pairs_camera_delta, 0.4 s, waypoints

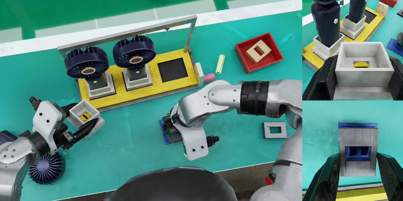R 59 65 699, -17 31 93, -93 27 -26, 42. L -140 27 621, 64 -48 60, 74 60 -31, 49. Camera 731, 0 -25 -97

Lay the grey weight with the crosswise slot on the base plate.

R: position x=-11 y=+2 z=+1 rotation rx=-0.9 ry=-0.7 rz=-0.6 grip=-42 | L: position x=+0 y=+0 z=+0 rotation rx=+0.1 ry=+0.0 rz=+0.0 grip=-42
